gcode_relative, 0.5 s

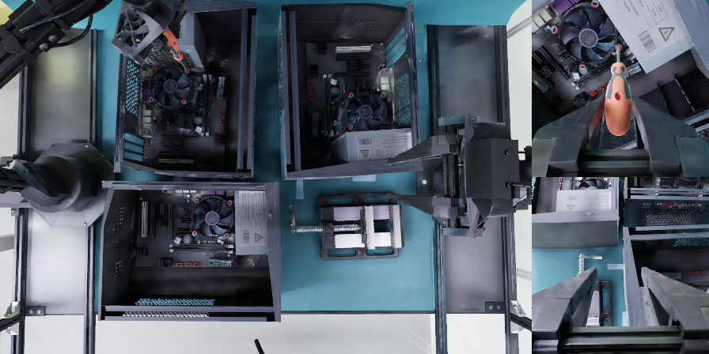R -1 -186 357, 0 71 -70, 100 0 0, 42. L 258 179 241, -1 -1 -100, 83 -56 0, 22. Camera -19 14 830, 5 -2 -100, -1 -100 2

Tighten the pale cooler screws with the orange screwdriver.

T1 G91 G1 X0.0 Y0.0 Z0.0 A0.0 B0.0 C0.0 S42.2
T2 G91 G1 X-1.1 Y0.5 Z0.8 A-0.6 B0.1 C-57.2 S0.0
